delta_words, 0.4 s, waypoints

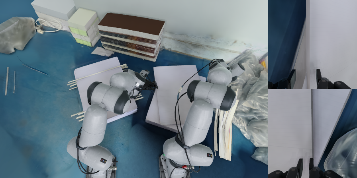R 589 1155 603, -35 94 -3, 94 35 2, 16. L 177 1170 637, 71 71 3, 71 -71 2, 41. Camera 1237, 0 88 47, 100 1 0

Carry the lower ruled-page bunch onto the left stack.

R right 8 up 2 away 10 tipaway 1 tipright 1 L left 1 up 1 tipaway 0 close 1
